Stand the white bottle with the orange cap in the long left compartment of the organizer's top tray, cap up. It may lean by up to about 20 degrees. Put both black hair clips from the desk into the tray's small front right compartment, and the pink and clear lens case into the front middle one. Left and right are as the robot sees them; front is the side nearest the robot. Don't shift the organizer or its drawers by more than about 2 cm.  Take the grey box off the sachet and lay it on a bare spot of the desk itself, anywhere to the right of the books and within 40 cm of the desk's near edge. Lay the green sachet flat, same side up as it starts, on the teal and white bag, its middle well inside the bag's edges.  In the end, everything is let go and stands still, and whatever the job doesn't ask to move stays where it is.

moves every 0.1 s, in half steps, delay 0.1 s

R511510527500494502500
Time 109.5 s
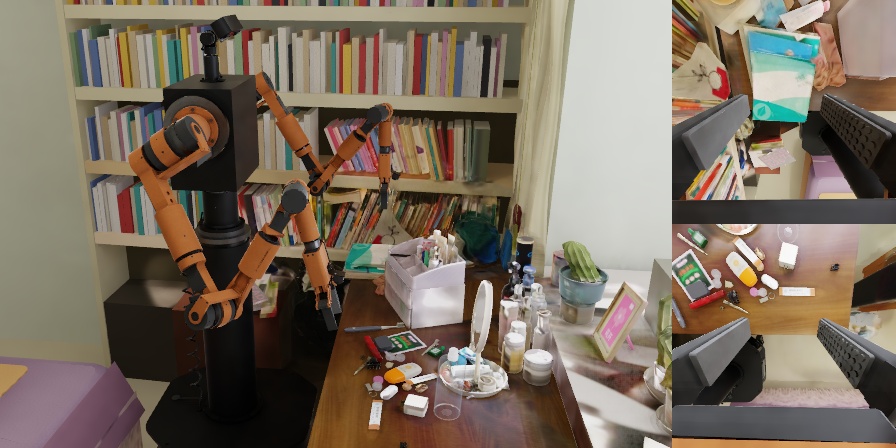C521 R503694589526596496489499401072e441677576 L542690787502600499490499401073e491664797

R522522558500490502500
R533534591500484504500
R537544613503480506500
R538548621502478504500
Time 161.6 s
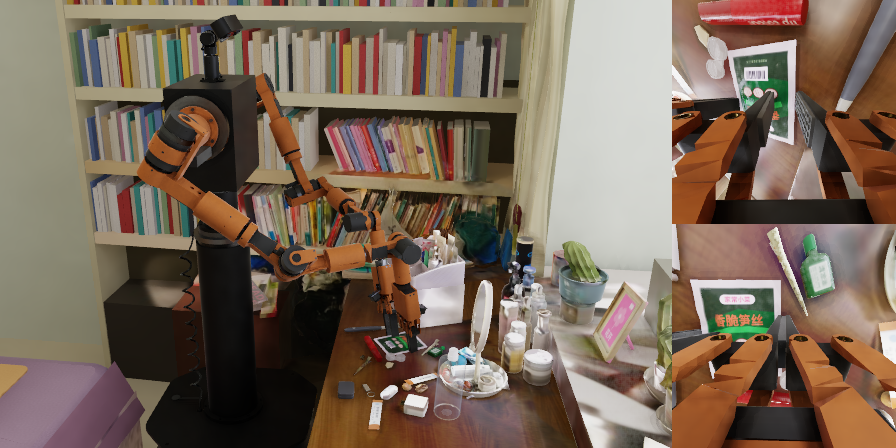C521 R555746648517598507540500408000e474665604 L542745666516592463464540584023e485664761

hold
hold
L500498500496500498500
L502498498494500497500
L500496496485500493500
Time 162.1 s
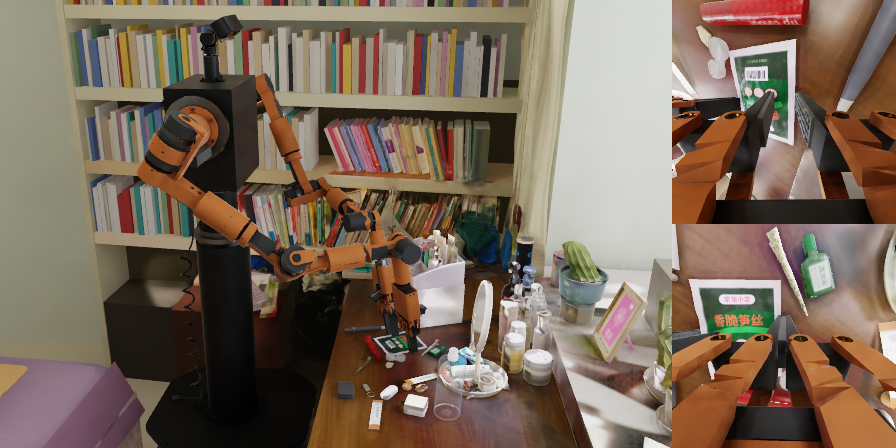C521 R555746648517598507540500408000e474665604 L542745666516591462464542583024e484665763

L500496498479500490500
L500496504475500488500
L500496504471500489500
L500494504469500487500
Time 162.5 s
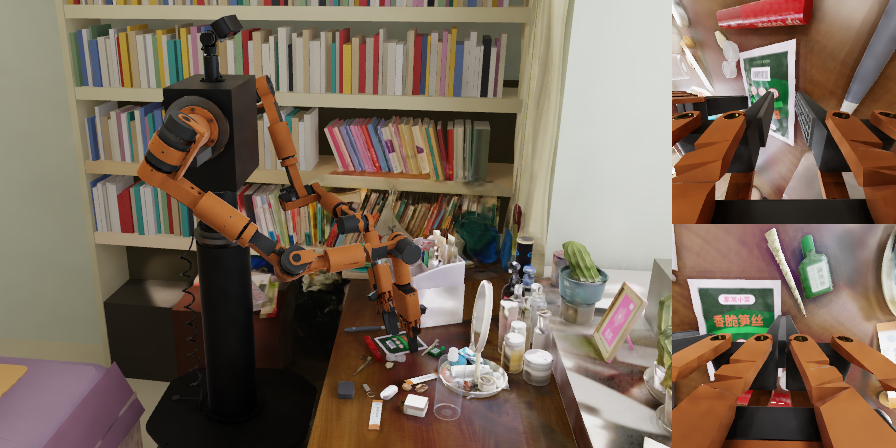C521 R555746647517598506540499408000e474665604 L543744666522582448468557576024e479672772

L498494504471500487500
L496494504473498489500
L496494504473498489500e455526538
L498496502477500492500
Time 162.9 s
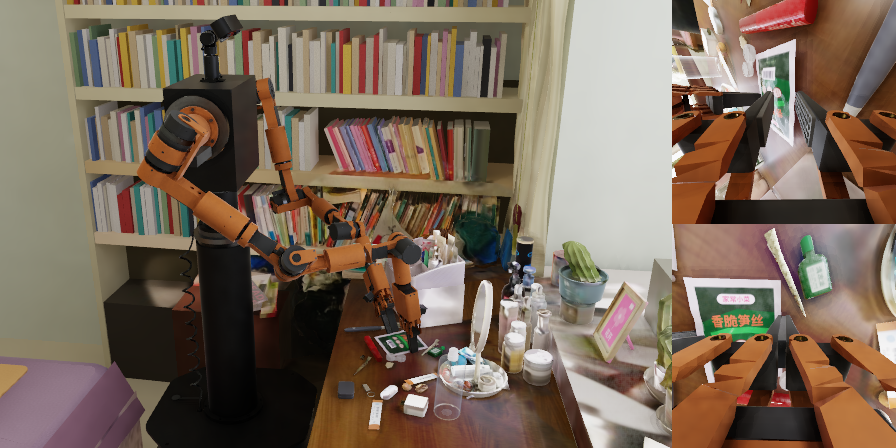C521 R555746647517598506540499408000e474665604 L543743666530567432474574561024e470679783

L500496498483500494500
L504496496491500495500
R500500502 L503498494
L503496494496500500500
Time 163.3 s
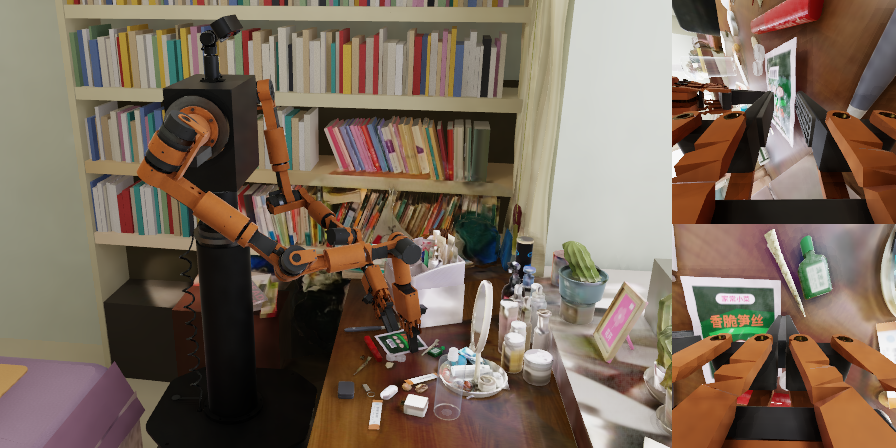C521 R555746647517598506540499408000e474665604 L543742666532558426477581554024e467681787

R500498500e493506507 L503496492
Re491508507 L502498496e489504491
L502496496e487504489
L502498496
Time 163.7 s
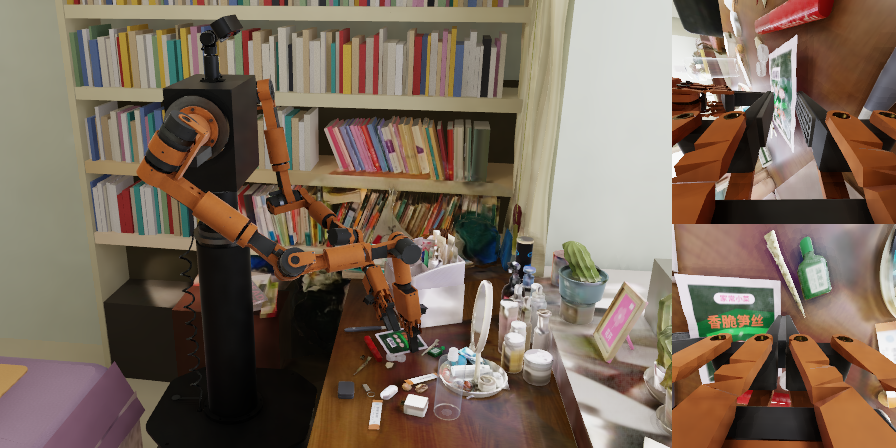C521 R555746647517598506540499408000e473665606 L544742664532557425477582553024e467681785

L502498496
L502498496498500498500
L502498496
L502498498
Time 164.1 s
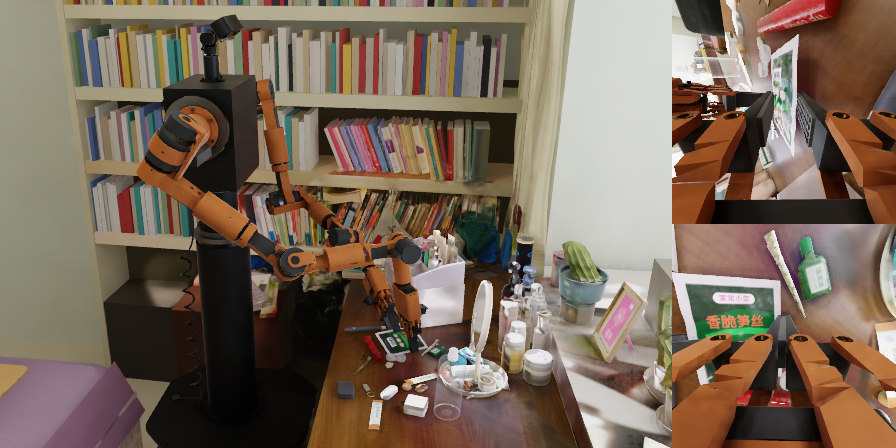C521 R555746647517598506540499408000e473665606 L544742663532557424477582552024e467681784

L502498498
hold
R498498500 L500496498
L500494498
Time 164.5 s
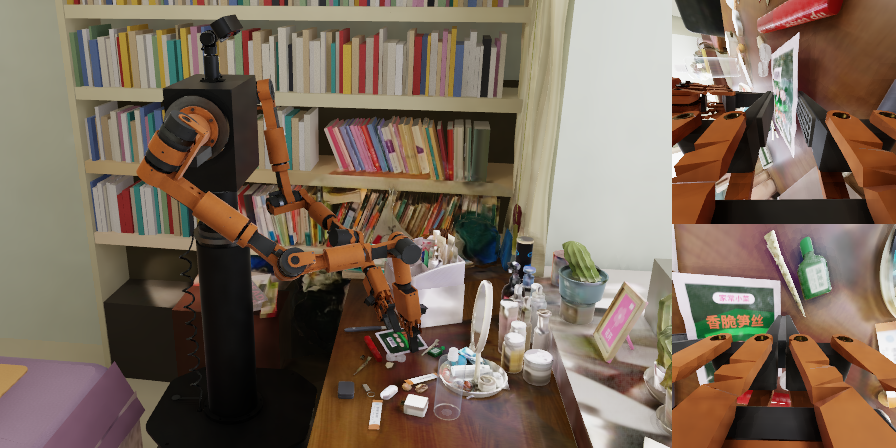C521 R555746647517598506540499408000e473665606 L544742662532556424477583552024e467681783

L502494498
R500498500 L502496498
L502494498
hold
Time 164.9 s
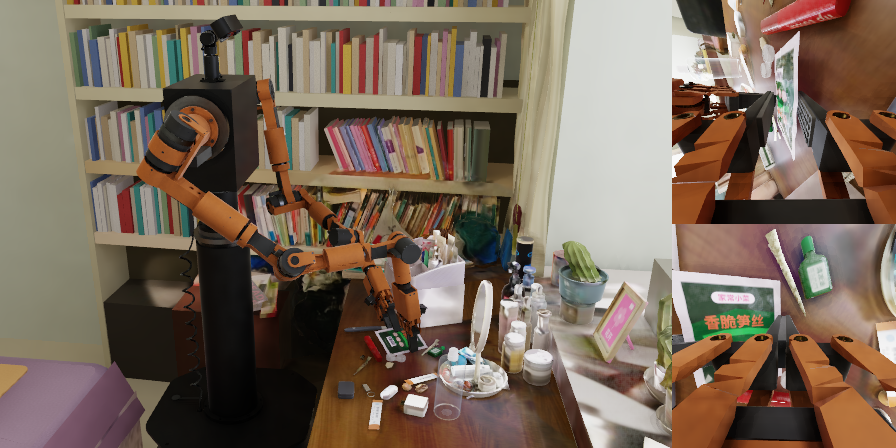C521 R555746647517598506540499408000e473665606 L544741661532556424478583552024e467680783

hold
hold
hold
hold
